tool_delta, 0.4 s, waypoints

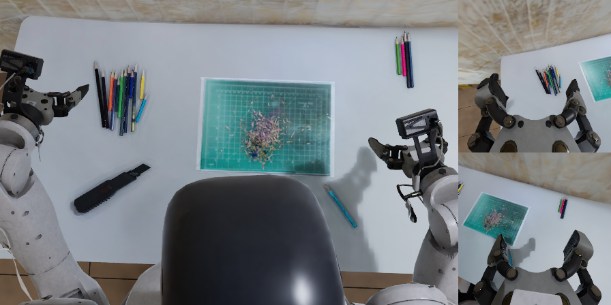R 338 1112 232, -25 58 77, 95 1 31, 121. L -342 1082 329, 20 57 80, 97 0 -25, 121. Camera 1313, 0 99 16, 100 0 0

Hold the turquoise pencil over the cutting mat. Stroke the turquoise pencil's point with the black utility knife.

R474484494503488495447 L467514488492496508448
